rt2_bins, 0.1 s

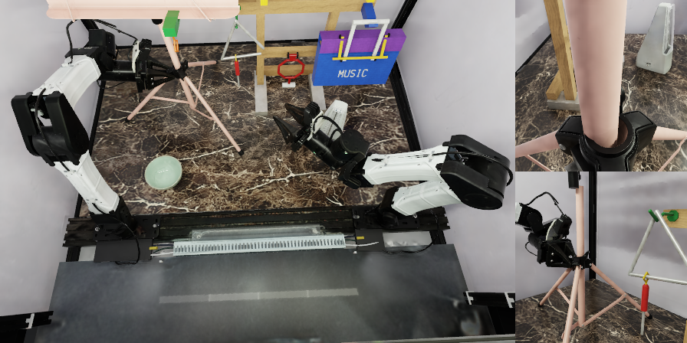R 226 -81 264, 66 72 20, 74 -67 0, 44. L 409 239 221, 12 -96 -26, -99 -12 -1, 20. Camera -189 -3 878, 38 -1 -92, -4 -100 -1

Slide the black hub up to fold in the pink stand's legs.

0 128 128 128 128 128 128 134 128 128 128 128 128 128 255
